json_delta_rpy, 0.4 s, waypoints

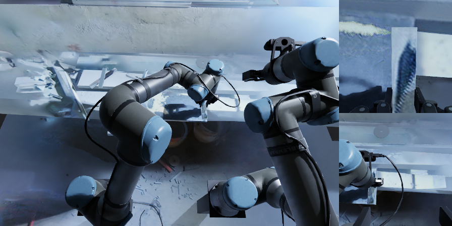R 373 -358 435, 48 2 -88, 2 -100 -1, 87. L 477 -221 68, -1 0 -100, 2 -100 0, 31. Camera -92 -35 1033, 47 0 -88, 1 -100 0

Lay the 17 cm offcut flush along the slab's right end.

{"right": {"grip": 1.00}, "left": {"position": {"x": -0.3, "y": -0.3, "z": -13.2}, "rotation": {"roll": 0.0, "pitch": 0.0, "yaw": -0.1}, "grip": 0.00}}
